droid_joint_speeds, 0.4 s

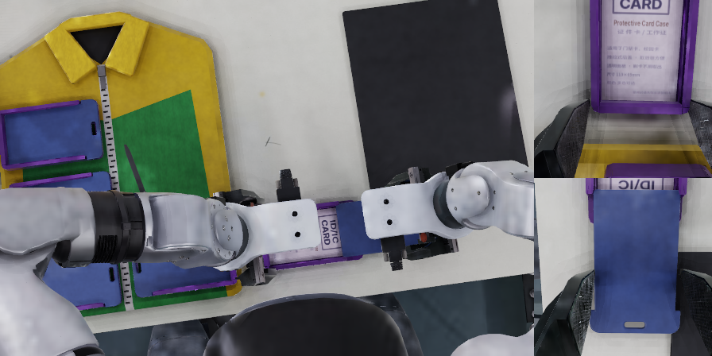R joints -64 -76 101 -19 35 15 22, 172 -135 20, 0 41 -91, 100 0 0, 59. L joints -79 39 -101 -19 -70 44 5, 172 6 18, 0 -34 -94, -100 -1 0, 66. Camera 93 17 987, 15 -2 -99, -14 -99 0

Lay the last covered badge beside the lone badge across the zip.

[-0.02, 0.09, -0.02, -0.06, 0.06, 0.14, -0.07, 0.42, 0.00, 0.00, 0.00, 0.00, 0.00, 0.00, 0.00, 0.37]
